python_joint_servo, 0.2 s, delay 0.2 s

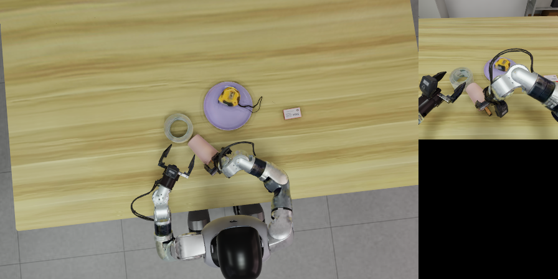R joints -59 -17 51 11 -65 -66 64, 263 34 73, 23 26 -94, 62 -78 -6, 83. L joints 11 29 11 -31 -26 23 -29, 292 149 173, 86 -50 -12, 50 86 3, 84. Camera 246 58 1412, 7 -1 -100, -10 -100 0
right.servo_j([-1.036, -0.292, 0.894, 0.189, -1.138, -1.147, 1.117])
right.gripper.move(0.083)
left.servo_j([0.184, 0.499, 0.191, -0.546, -0.451, 0.397, -0.514])
left.gripper.move(0.084)

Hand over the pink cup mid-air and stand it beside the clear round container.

right.servo_j([-1.024, -0.255, 0.916, 0.252, -1.266, -1.128, 1.006])
right.gripper.move(0.084)
